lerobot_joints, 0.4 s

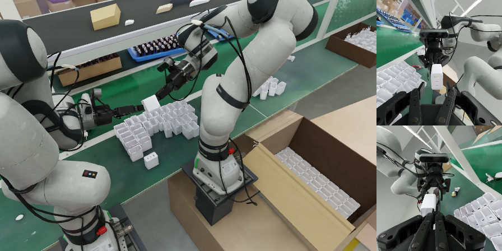R joints 51 -32 -80 -159 30 105 -94, 261 -148 240, -21 94 -26, 75 -2 -67, 3. L joints -40 -10 23 -164 -92 105 111, 251 -84 247, -17 -97 -15, -74 2 67, 56. Camera -465 197 901, 57 -41 -71, -58 -81 0
{"right_j1.pos": 50.7, "right_j2.pos": -32.3, "right_j3.pos": -80.0, "right_j4.pos": -159.1, "right_j5.pos": 30.4, "right_j6.pos": 105.2, "right_j7.pos": -94.3, "right_grip.pos": 3, "left_j1.pos": -40.4, "left_j2.pos": -9.6, "left_j3.pos": 22.9, "left_j4.pos": -163.8, "left_j5.pos": -91.6, "left_j6.pos": 104.8, "left_j7.pos": 111.4, "left_grip.pos": 63}

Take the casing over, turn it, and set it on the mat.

{"right_j1.pos": 50.7, "right_j2.pos": -32.3, "right_j3.pos": -80.0, "right_j4.pos": -159.1, "right_j5.pos": 30.4, "right_j6.pos": 105.2, "right_j7.pos": -94.3, "right_grip.pos": 0, "left_j1.pos": -42.9, "left_j2.pos": -8.9, "left_j3.pos": 18.6, "left_j4.pos": -162.2, "left_j5.pos": -97.5, "left_j6.pos": 107.4, "left_j7.pos": 110.6, "left_grip.pos": 63}
